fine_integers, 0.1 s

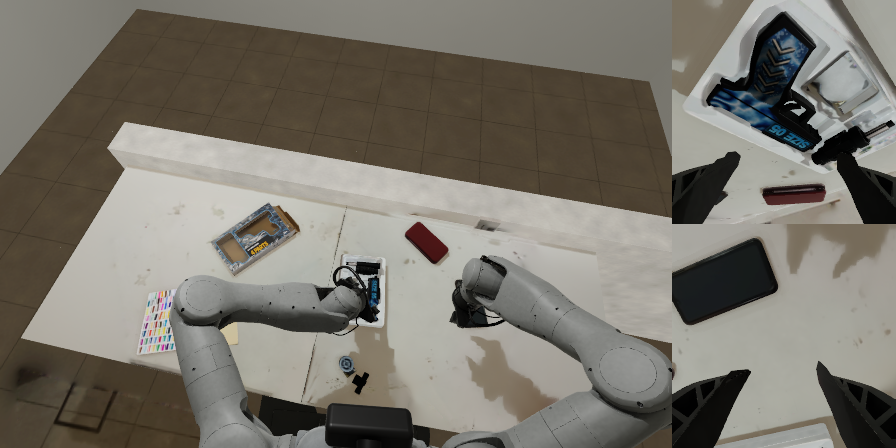R 379 -281 150, 0 0 -100, -96 27 0, 60. L 415 -23 97, 42 -34 -84, 73 68 8, 81. Camera 77 49 1173, 48 3 -88, 8 -100 1
37872,-28093,14994,-19030,24979,65,5969,41522,-2339,9692,10587,23607,-1958,8101

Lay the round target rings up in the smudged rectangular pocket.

37872,-28093,14996,-19045,24961,81,6018,32820,811,8865,13930,23336,-2828,8217
